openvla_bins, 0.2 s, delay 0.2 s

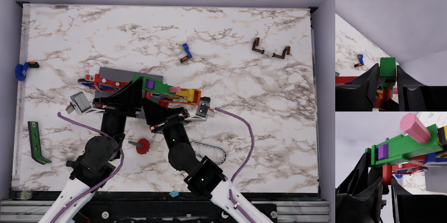R -50 -25 608, -34 -91 24, 29 13 95, 15. L -89 -73 589, 14 -99 9, 53 -1 -85, 24. Camera 853, 1 -8 -100

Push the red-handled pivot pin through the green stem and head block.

129 129 128 128 129 130 0 128 128 128 128 129 127 0
